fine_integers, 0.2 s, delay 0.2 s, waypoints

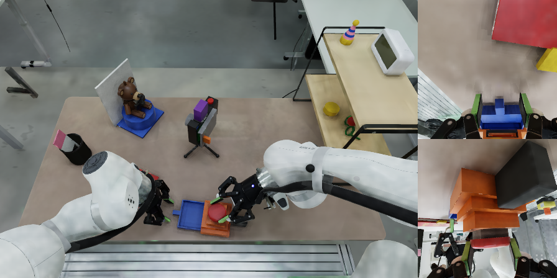R 236 -39 89, -31 76 -57, -93 -37 0, 55. L 259 121 21, -6 -39 -92, 99 -15 0, 55. Camera -2 3 879, 53 -2 -85, 0 -100 2
23607,-3890,8902,-19882,13464,10396,5542,25856,12129,2065,21608,18481,-4417,5545

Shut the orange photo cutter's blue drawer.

23650,-3857,8886,-19863,13487,10369,1574,25541,11738,1904,21201,18486,-4792,5565
